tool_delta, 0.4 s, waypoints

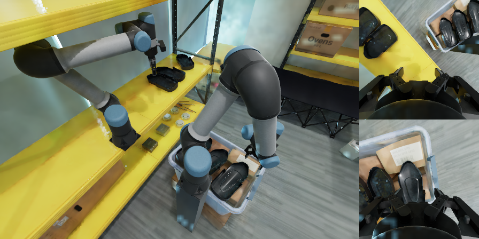R 439 906 506, -14 98 -14, 59 -3 -80, 85. L -160 530 919, 0 100 2, 25 2 -97, 85. Camera 848, 0 72 69, 100 0 0

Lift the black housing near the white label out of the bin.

R461517577503494489500 L500500500
